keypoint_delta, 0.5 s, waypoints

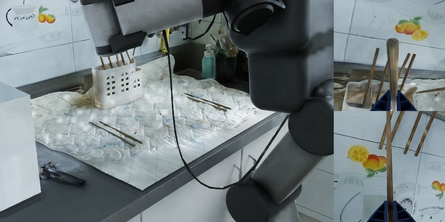R -74 232 1453, -91 31 29, -25 17 -95, 5. L -160 232 1332, -42 37 83, 74 -39 54, 5. Camera 547, 0 37 93, 100 0 0

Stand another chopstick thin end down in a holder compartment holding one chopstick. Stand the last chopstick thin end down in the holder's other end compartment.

R499500499498501495501499505 L472504522493492500495468511
